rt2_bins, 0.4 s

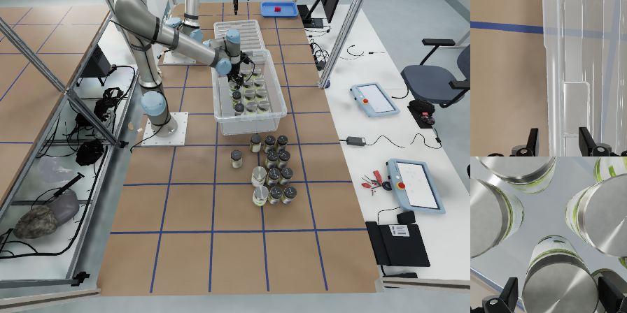R 415 -101 103, -1 -1 -100, 65 -76 0, 80. L 432 801 97, 0 -1 -100, 9 -100 1, 44. Camera 427 -1133 997, -1 50 -87, 100 -1 -2

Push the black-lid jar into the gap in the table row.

0 122 71 186 128 127 107 120 128 128 128 128 128 128 126
